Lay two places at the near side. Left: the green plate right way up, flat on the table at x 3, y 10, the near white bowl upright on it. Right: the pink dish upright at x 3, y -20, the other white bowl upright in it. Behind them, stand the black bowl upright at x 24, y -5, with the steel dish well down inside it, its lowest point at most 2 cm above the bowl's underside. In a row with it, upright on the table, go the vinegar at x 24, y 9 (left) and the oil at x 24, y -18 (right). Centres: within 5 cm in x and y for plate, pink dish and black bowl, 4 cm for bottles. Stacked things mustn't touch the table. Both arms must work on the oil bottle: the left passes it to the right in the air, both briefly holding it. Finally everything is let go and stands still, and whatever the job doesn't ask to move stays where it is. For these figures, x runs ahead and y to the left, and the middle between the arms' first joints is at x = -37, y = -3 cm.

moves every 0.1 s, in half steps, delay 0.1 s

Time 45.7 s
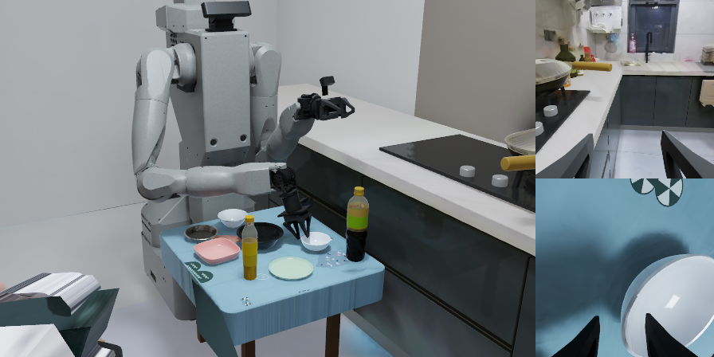C521 R528716681532593482579464451035e403676701 L560607686553488416416500446053e493690798

R505502496500500500465
R506500497500500500480
R505498498
R499494497
R494486494
R474460488
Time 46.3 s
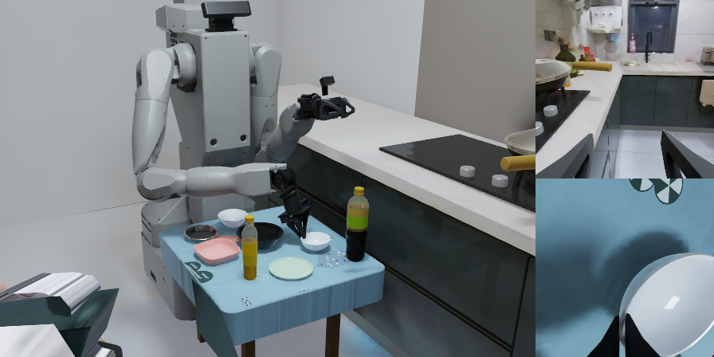C521 R528717681531593482579464450004e401676700 L560607686553488416416500446053e493690798

R460434481
R435412465
R418406458496498498496
R392428464
R377456467
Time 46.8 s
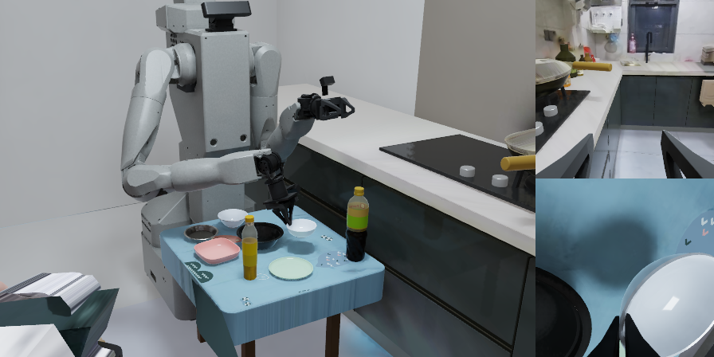C521 R511699675531593482580464451004e387671695 L560607686553488416416500446053e493690798

R360482472
R345500480e342454501
R338502480e333442510
R340498477e335434515
R370494480e367442514
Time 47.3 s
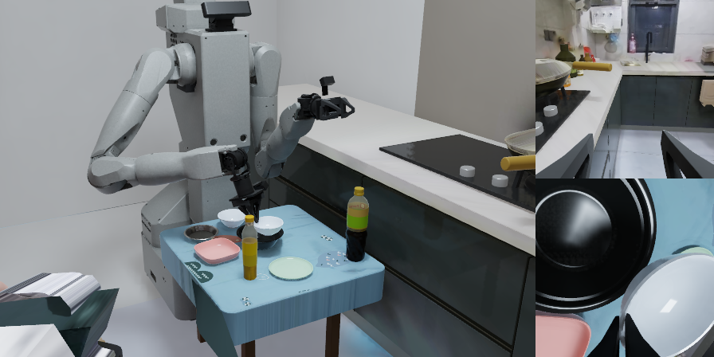C521 R483697670531593482579464451004e360663694 L560607686553488416416500446053e493690798

R369504486e368436522
R404508496e405452519
R404514496e406446522
R432510500
R432528504
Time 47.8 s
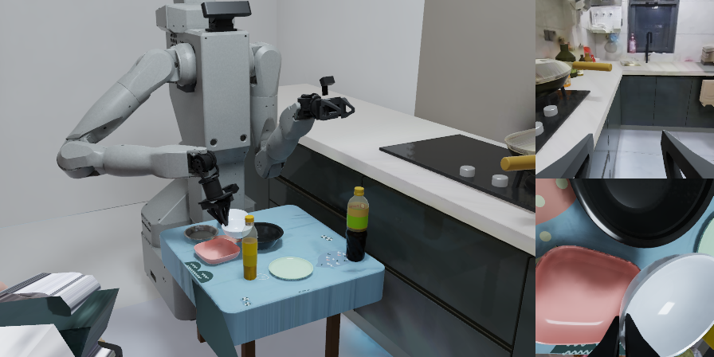C521 R460699667530593481580464451004e337652699 L560607686553488416416500446053e493690798

R423550504502496501496
R435564510
R446572512503496504496
R481556506
R497540505
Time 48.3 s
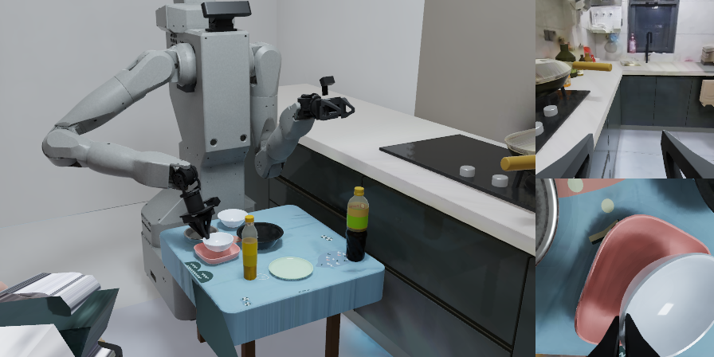C521 R447713668531594483581465453004e326645703 L560607686553488416416500446053e493690798

R504520502
R507506499
R504502500
R504500500
R504498500
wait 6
R500500500500500500517 L499514497503502504500
R500498500500500500517 L498526492504502505500
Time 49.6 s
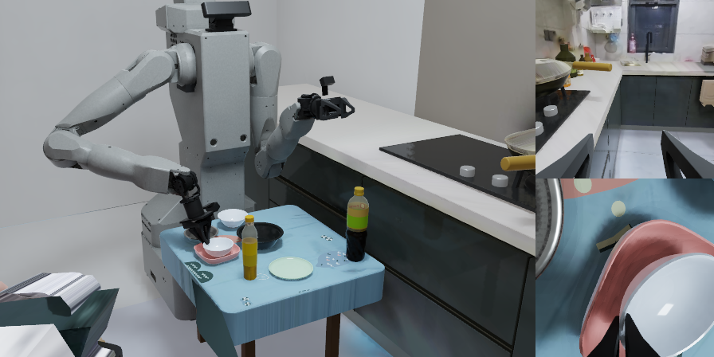C521 R448716668532593482581464453007e326646704 L560607686553489416416500446053e492690799

R496488503500500500514 L496560482511502508500
R491478504 L498586474516502509500e503502529
R497458505 L496614466520504513500e502502533
R499448502 L495628463525504513500
R540456490 L497634464526504514500
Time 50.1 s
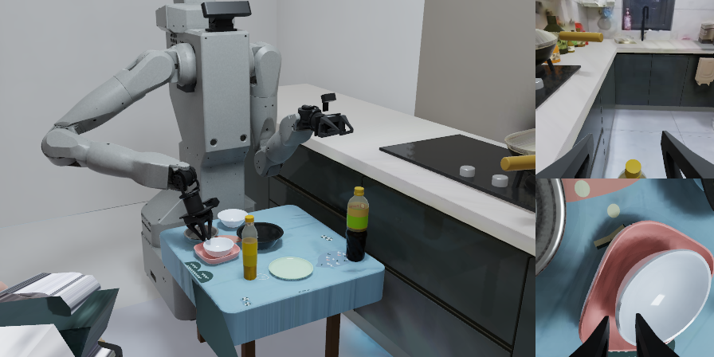C521 R448710669532593483581464454020e328647703 L560629679551505414414499449053e491690803

R576468473 L496634461525504513500
R606484460497504496500 L496618466523502512500
R588494473 L495566479511502508500
R587502470 L496556482510502507500e515500506
R566502474 L497532489504502505500e520500509
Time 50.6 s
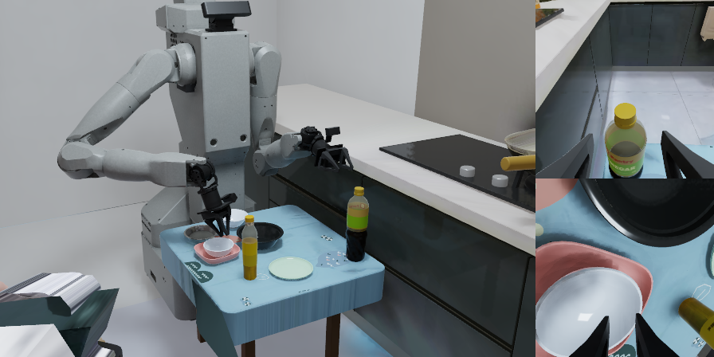C521 R466706663531593482581464453020e343656698 L559653672548523415413499450053e490690805

R583504465499504497500 L499532490506502501500
R568500475 L505512498
R583506468 L501516494504500502500
R564504478 L500514496
R578506465498502499500 L501506498
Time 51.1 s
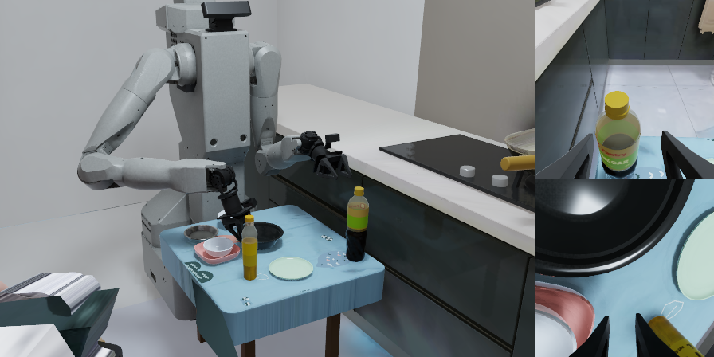C521 R483709656532593482579463451020e360664694 L558659670547527416413499451053e492690806

R595508463 Le515500506
R581510464500504500500 Le518500505
R559500480
R524498493 L501496498
R501504494
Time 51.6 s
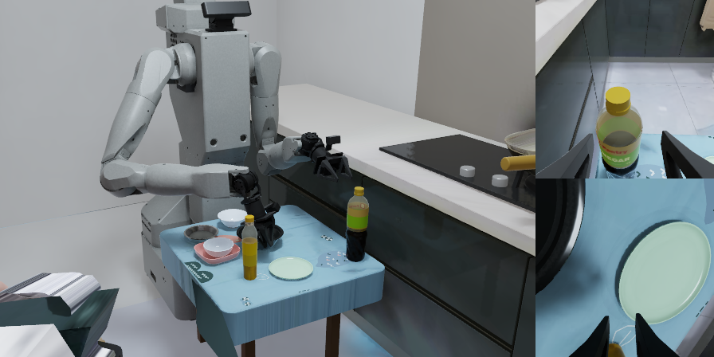C521 R500709650533592480578461451020e376668691 L559659671547527416413499451053e494690807

R495504497
R496502500
R496504500
R496504500
R496502500
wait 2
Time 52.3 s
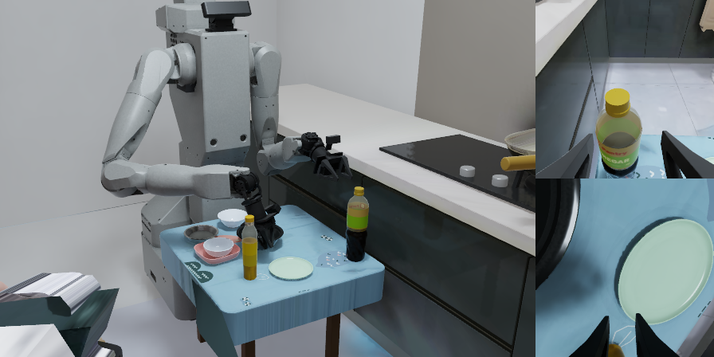C521 R499710650532593481578462451020e377668691 L558659670547527416413499451053e494690806

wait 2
R503508499 L506502497
R506516497 L509504491
R511536492 L521508477
R517548489 L532514467
R518548492 L539516453
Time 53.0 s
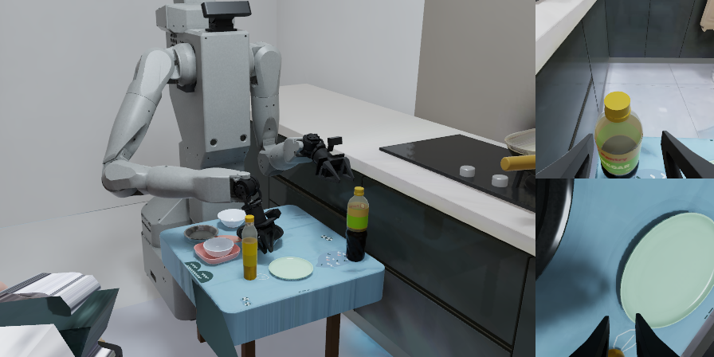C521 R500716648532593480578463450020e378668692 L561661667547528416413499451053e496690803

R516540495 L546516445
R511524497 L539514446
R507516499 L532512454
R504508500 L519506469
R504506500 L510502482
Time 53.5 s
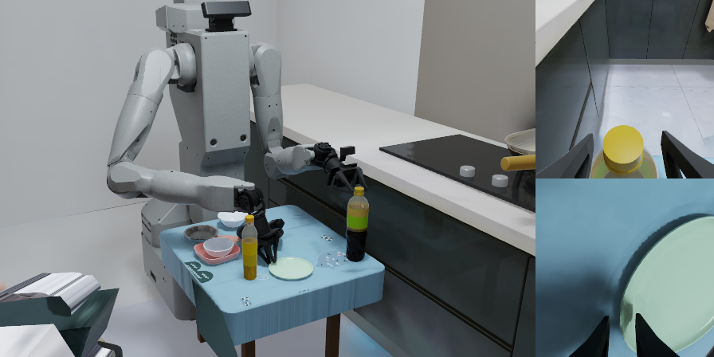C521 R502722647531593480578463450020e381670693 L569664655547527416413499451053e502689794

R504504502 L506502494e514498499
R504502502 Le512500502
L504504500
hold
hold
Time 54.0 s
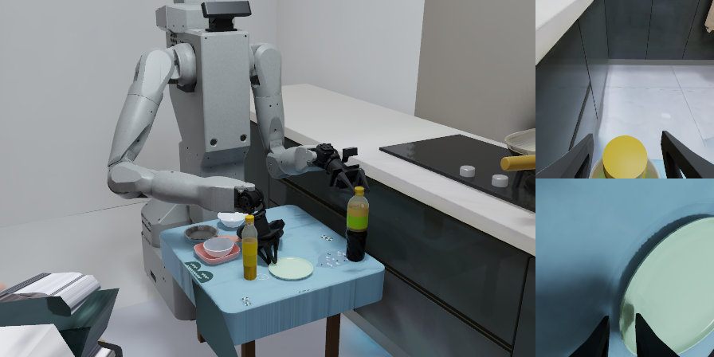C521 R502722647532593480578463450020e381670693 L570664654547527416413499451053e504689793

hold
hold
hold
R500502500498500499480
R502502501500500500480
R501500503500500500493
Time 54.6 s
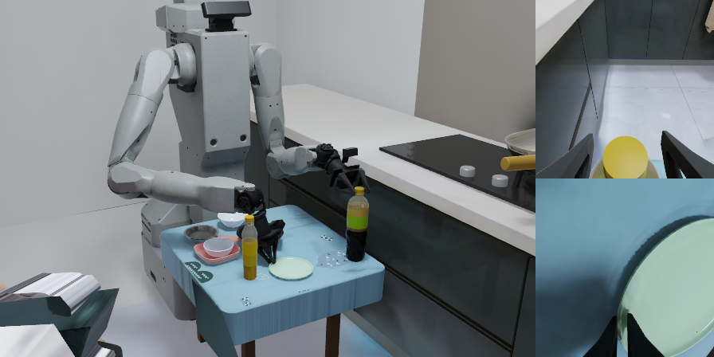C521 R503722646533592480578462451005e381670693 L570665654547527416413499451053e504689793

hold
R500494504501498498500
R503486506499498497500
R508458518497492494496 L500500500500500500460
R516434529496486491496 L500498500500500500460
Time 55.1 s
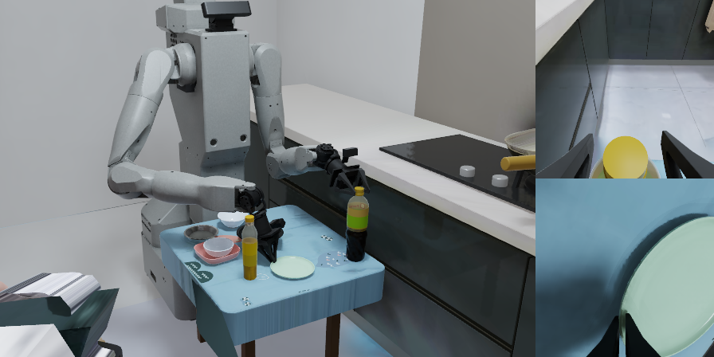C521 R504719649534592480579460453004e381670693 L570665654547527416413499451039e504689793

R523416549497480494496 L500498500500500500461
R528408565497478496497 L500498500500500500470
R534420589497478496498 L498490499500500500471e512498502
R537440604497478494498 L496482500500500500471e513498500
R531470624497480496498 L478460499
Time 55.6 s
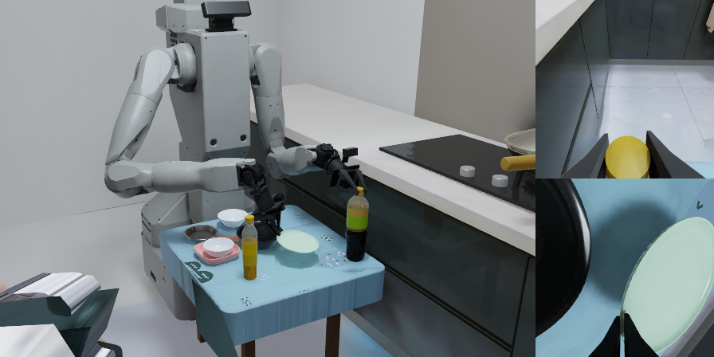C521 R508703668539591486585458468003e380669692 L570665654547528416413499451029e504689793

R527486635499480497498 L462436500500504500490
R524496636502480496498 L428432495496510498490
R520500627502482496498 L408442493494514499490
R506524601499482497498 L403492498496516500490
R495546581499482497498 L414532503496516500490
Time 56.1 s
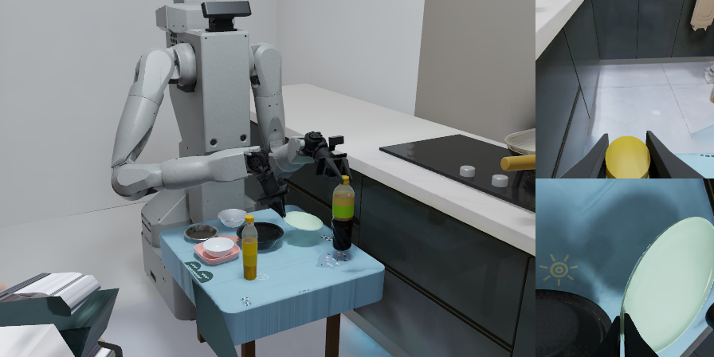C521 R513704700541591493589458484003e381673698 L553655653540528413409500459029e503689794

R482568554499484497498 L449550506498510499490
R472582530500488500498 L476546507500506500490
R475570512500492500498 L501520503e513500518
R485550503 L504500500e515500510
R491528500 L504500500
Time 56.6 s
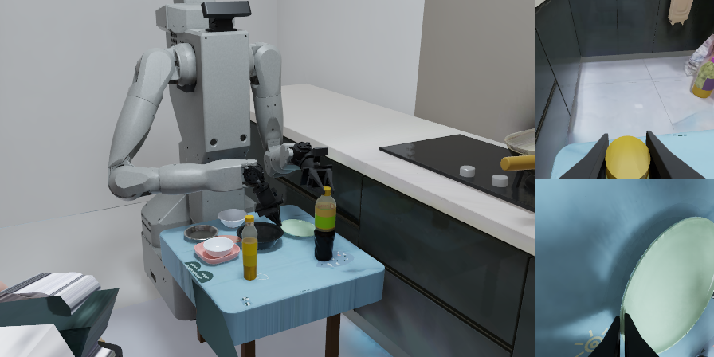C521 R509719709544590498590456493003e377675703 L545664654534528410407499464029e501690800

R493518496
R496514500
R496510500
R496510500
R496508500
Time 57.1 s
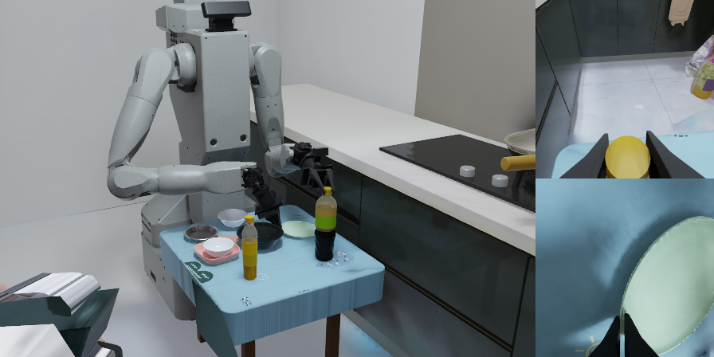C521 R509720709544590497589456493003e376675703 L545664654534528410407499464029e501689801

R496508500
R496508500
R496506500
R496504500
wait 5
R497500501499498502514 L502500501500500500527
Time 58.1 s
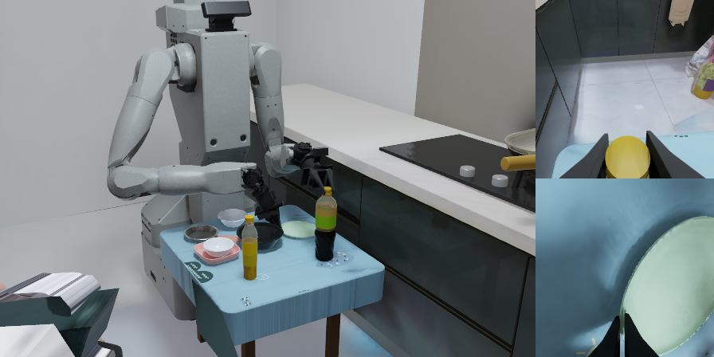C521 R509721709544590497589456493004e376675703 L545664654534528410407499464029e502689801

R497500501499498502511 L500500500500500500527
R501486498499500497509 L495488509500500500524
R502470496 L491480516500500500506
R481452494499504497500 L488450530498496499500
R468432492500508496500 L487432541496492498500
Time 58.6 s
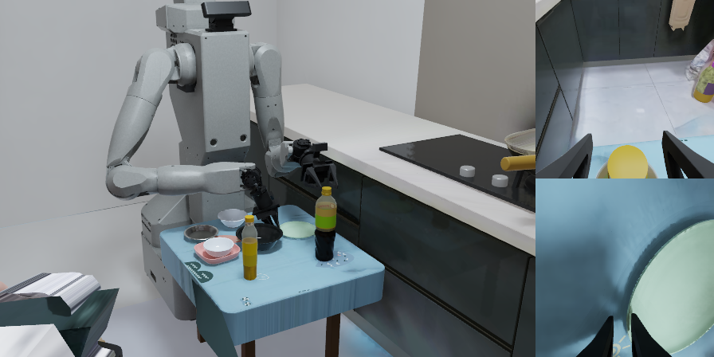C521 R505720709541591497591459493014e371674703 L545659657536526411407500462055e501689800

R440430481499522493513 L501396537486488497500
R416438470498534495513 L515376526479484493500
R394460461499544497522 L534362516474484488500e513496459
R388472451499550497516 L544352508469486486500e533494452
R410492451497542496517 L549360506469490486500
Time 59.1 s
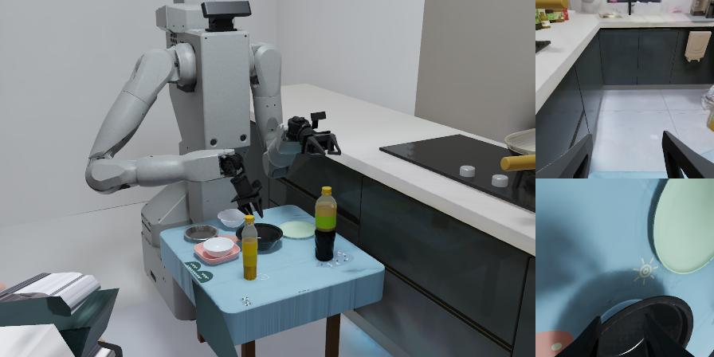C521 R483708700539591484583458465040e356669705 L550628663549507413413500451055e501689795

R435506460497532496509 L546374507475492484500
R477522471499518497500 L529412505483496489500
R505532482500508496500 L518444501488498493500
R520528484500504496493e516518518 L507478499
R523522492500502496493
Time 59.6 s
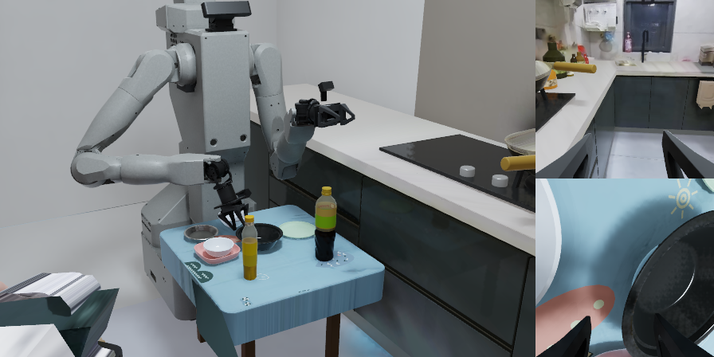C521 R475715692536590477577457452045e346665709 L557607665553488416416499446055e508687787

R521510500499500497493 L498506499
R518500496 L498506499
R515492494 L498506499
R514490496
R512488495
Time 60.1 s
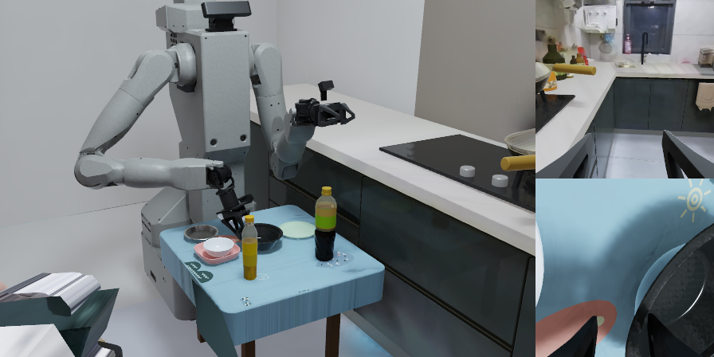C521 R476718692536591478577458452038e347668711 L557607665553488416415499447055e508687787

R514488496
R512488495
R512488495
R511488497
R506492497
R504496497
hold
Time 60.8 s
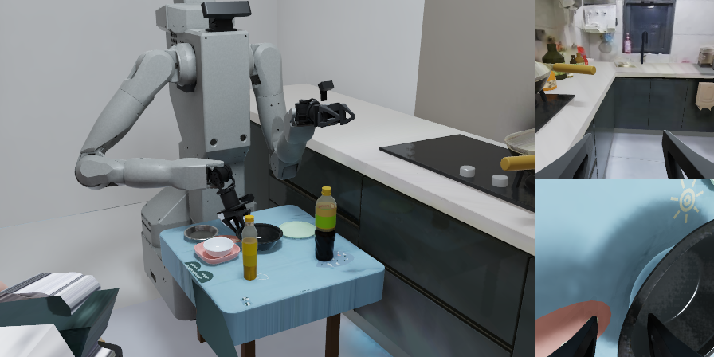C521 R477717692537590477576457452038e348668710 L557607664553488416415499447055e508687787

hold
R501498498501500498462
R502500496501500498462
R500500496500500500477
R498502499502500501492
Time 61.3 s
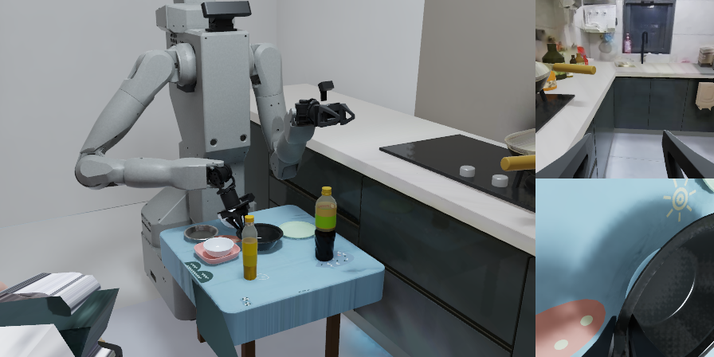C521 R478716691538590477576456452009e348668710 L557607664553488416415499447055e508687787

R500494496500500500492
R502488492500500500492
R515472472498498499492
R527456455
R546458420497498496492
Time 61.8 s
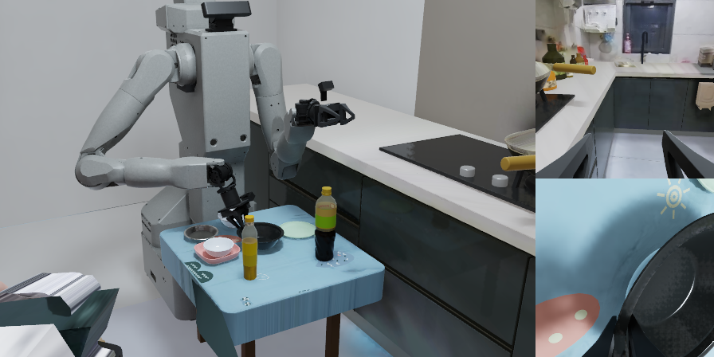C521 R479712688537590478577456453009e351668707 L557607664553488416415499447055e508687787

R561468396
R564492378
R567504372498500499492
R561516387500498500492
R553522402
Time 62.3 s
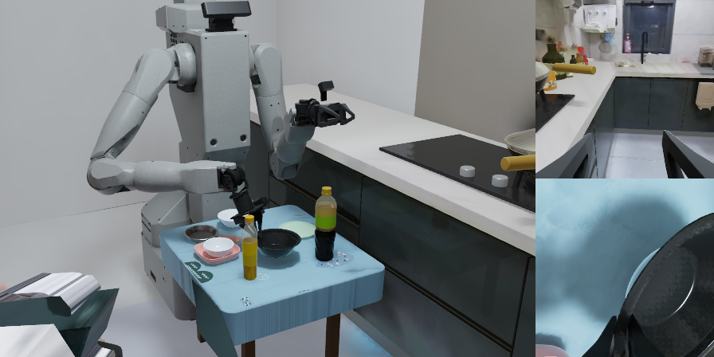C521 R494711661539589477577455455009e365668698 L557607664553488416415499447055e508687787

R535524435
R522526460
R510520485
R504514497
R501506503
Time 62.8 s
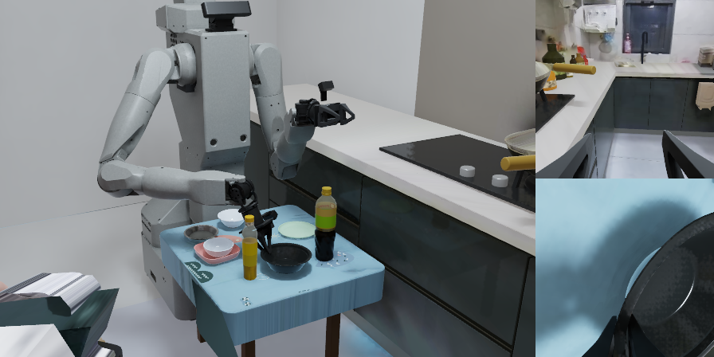C521 R499716650539589477577455455009e373669694 L557607664553488416415499447055e508687787

R503502504
hold
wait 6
R500500500500498500522
R500500500500498500522
R495490502500500500518
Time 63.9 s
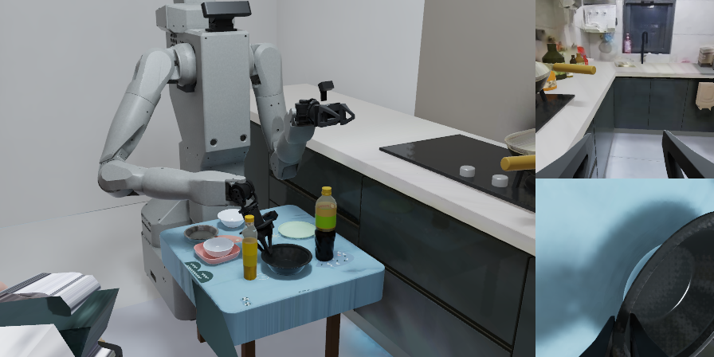C521 R499716651539589478577455456027e372669694 L557607664553488416415499447055e508687787

R491482504
R474462513500496500500
R456450517500492500500
R428452524499480502500
R440478518501482503500
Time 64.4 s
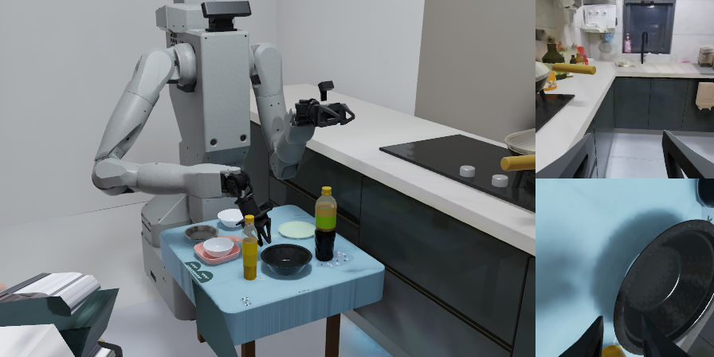C521 R494706655543588481580453462029e366666694 L557607664553488416415499447055e508687787

R428488524500478504500
R451492519501484503500
R435494531501472503500
R438500518498474504500
R420502530498468504500
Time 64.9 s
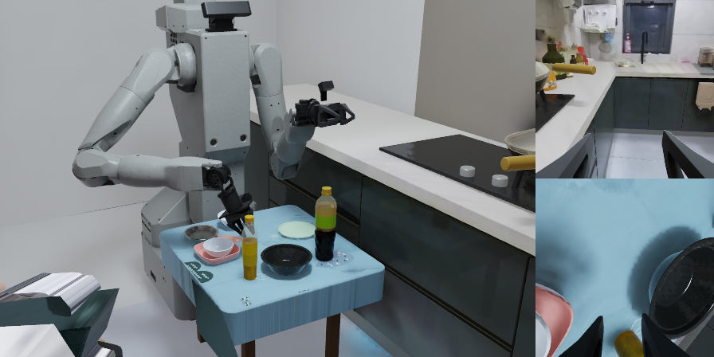C521 R480704662544589490587455479029e350657693 L557607664553488416415499447055e508687787

R432502525501474503500
R422504531500468504506
R433504523498472504506
R422502531500466504500
R431504526500472504500
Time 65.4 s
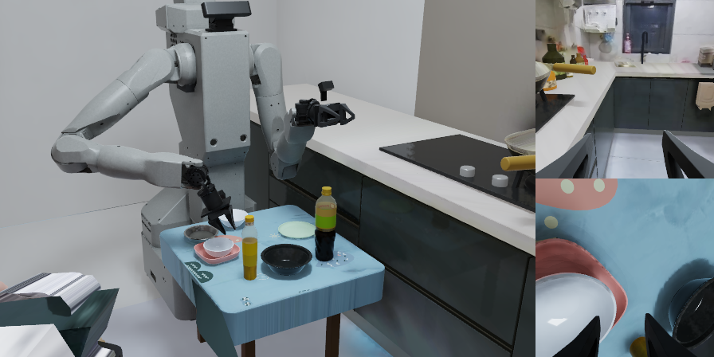C521 R464704669545589502589455504034e334645693 L557607664553488416415499447055e508687787

R418506533500466504500
R435508524498474504500
R418510533500466504500
R435508524498472504500
R412514536500462504505
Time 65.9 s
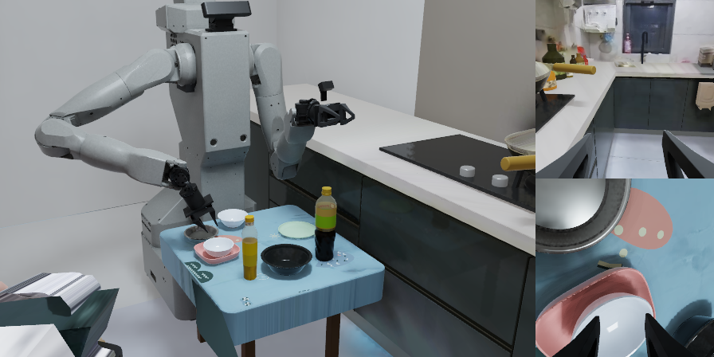C521 R448705678541590514585456528034e322632695 L557607664553488416415499447055e508687787

R391520541497450505505
R394536549499454506500
R413546535498466508500
R464548528500480504500
R490552522501492503500
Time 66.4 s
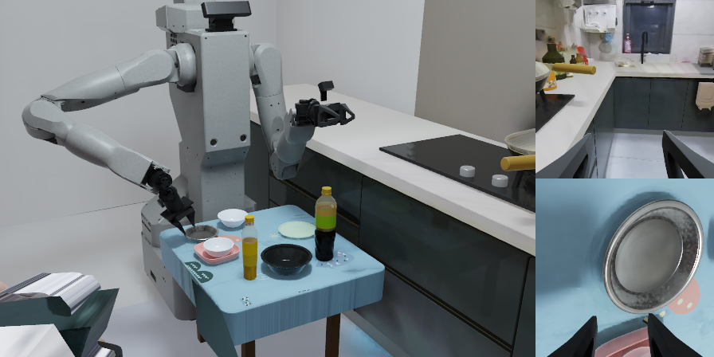C521 R429713687533591525572459556039e314621697 L557607664553488416415499447055e508687787

R508544514500498500495
R511536513500500500495
R509522505500500500494
R504514502
R499506497e502494492
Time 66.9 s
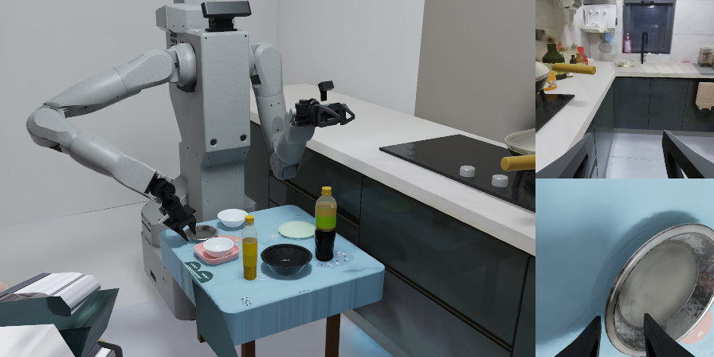C521 R431720690533591526571458556031e316626698 L557607664553488416415499447055e508687787

R498504499e500490491
R499496488
R499498490
R499500493
R499500493
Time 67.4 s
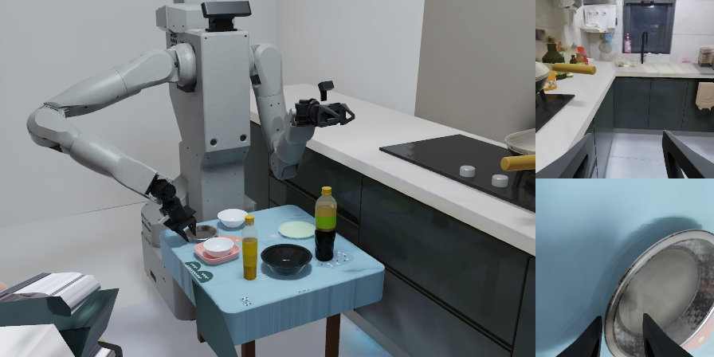C521 R431721690532591527571458556031e317626698 L557607664553488416415499447055e508687787

R500500496
hold
hold
hold
R497500501498500499469
R494500503500500500469
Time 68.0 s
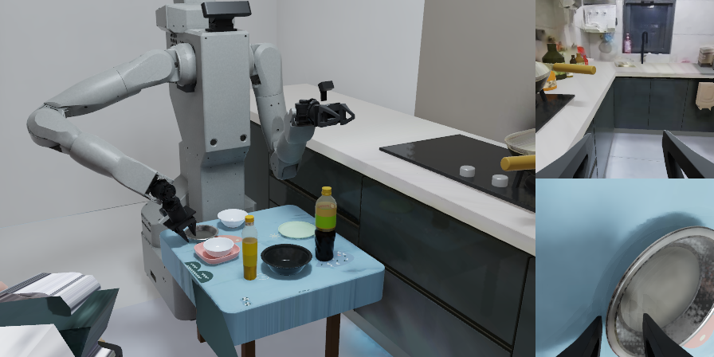C521 R431721690533591526571458556017e317626698 L557607664553488416415499447055e508687787

R491500504500500500484
R493500505499500502493
R494494506500500500493
R500486509502502501494
R501458507502510501494e490464490
